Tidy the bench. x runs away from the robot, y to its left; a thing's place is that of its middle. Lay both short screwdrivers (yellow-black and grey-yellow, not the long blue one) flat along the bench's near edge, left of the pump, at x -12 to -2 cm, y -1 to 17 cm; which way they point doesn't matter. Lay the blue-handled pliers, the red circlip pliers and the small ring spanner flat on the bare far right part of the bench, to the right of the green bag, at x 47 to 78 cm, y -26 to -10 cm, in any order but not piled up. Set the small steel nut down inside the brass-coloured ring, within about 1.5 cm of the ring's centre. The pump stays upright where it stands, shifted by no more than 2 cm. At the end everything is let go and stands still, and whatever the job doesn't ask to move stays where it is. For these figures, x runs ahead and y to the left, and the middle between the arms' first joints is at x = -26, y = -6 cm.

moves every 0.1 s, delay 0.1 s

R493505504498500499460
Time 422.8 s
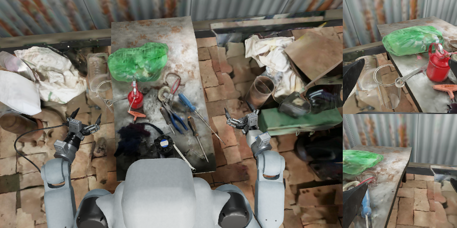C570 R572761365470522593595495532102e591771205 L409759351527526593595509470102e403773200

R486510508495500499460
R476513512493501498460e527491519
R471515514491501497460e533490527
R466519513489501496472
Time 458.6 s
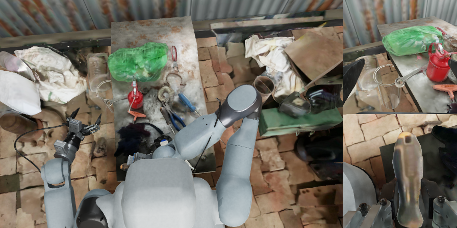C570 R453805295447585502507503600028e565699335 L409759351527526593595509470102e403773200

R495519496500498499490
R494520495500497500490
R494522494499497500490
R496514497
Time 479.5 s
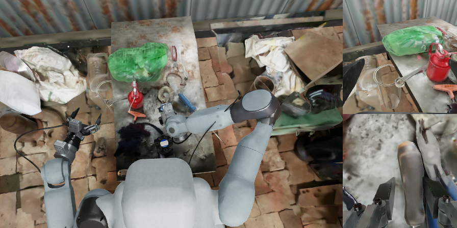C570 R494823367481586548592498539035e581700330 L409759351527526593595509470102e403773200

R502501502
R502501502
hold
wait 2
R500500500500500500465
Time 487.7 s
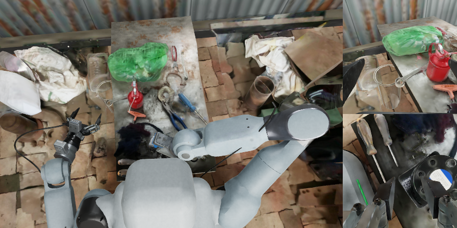C570 R488777310465593512531499595035e596664304 L409759351527526593595509470102e403773200

R532496518500506498500
R532500519500507498500e509479463
R531503522501507499500e509486469
R529511520500507499500
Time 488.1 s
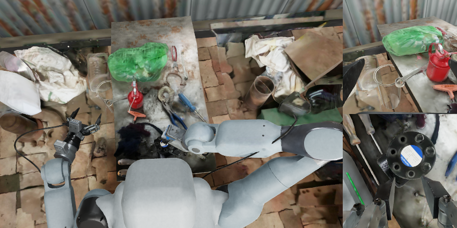C570 R501776316468594515538499592035e603657290 L409759351527526593595509470102e403773200

R527519516500507499500
R522526510499507500500
R518531505499507501500e497500504
R515535499499506500500e489494510
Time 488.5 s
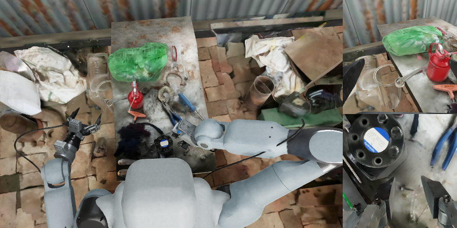C570 R511784323470593519547498588035e607660288 L409759351527526593595509470102e403773200

R515536495499505499500
R511537493499505500500
R508537492499505500500e491512525
R504522493499503500500e489503517
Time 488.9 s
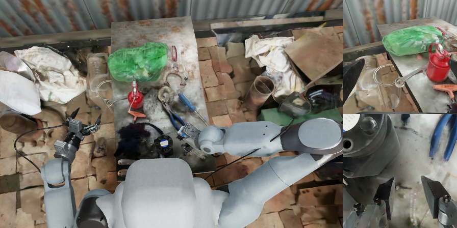C570 R516798324471593521554498584035e604662294 L409759351527526593595509470102e403773200

R504519492499502500500
R502521495500502501500
R503523492499502500500
R502514495
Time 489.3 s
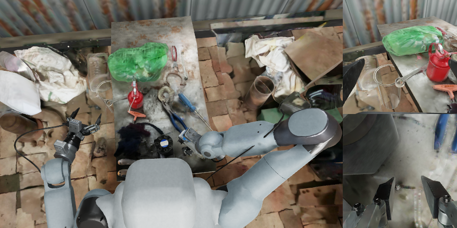C570 R517807322471593522557498582035e602665300 L409759351527526593595509470102e403773200

R502511497500501500500
R502511499
R502511498500502500500
R501509499
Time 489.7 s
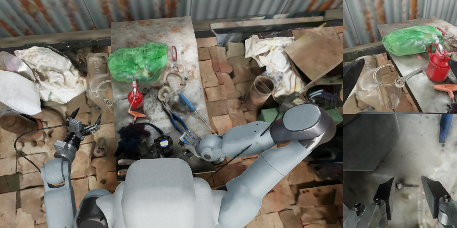C570 R518812320471593522559499581035e601669304 L409759351527526593595509470102e403773200

R501507499
R501507499e503510504
R501507499e503511505
R500507499500501500500
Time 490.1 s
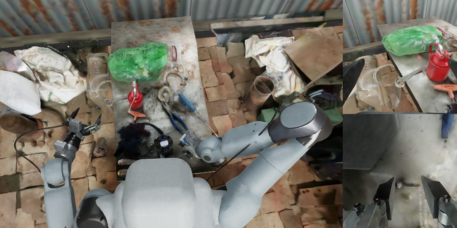C570 R519815320472593522560499580035e601672307 L409759351527526593595509470102e403773200

R500504501
hold
hold
hold
